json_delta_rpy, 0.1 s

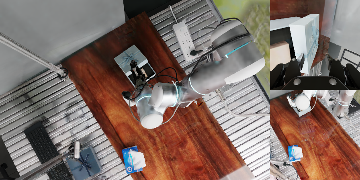R 365 -261 126, -18 -72 -67, 9 -69 71, 50. Camera 488 -27 1503, -4 -8 -100, -88 47 0

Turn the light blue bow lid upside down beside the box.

{"arm": {"position": {"x": 0.0, "y": 0.8, "z": -0.4}}}
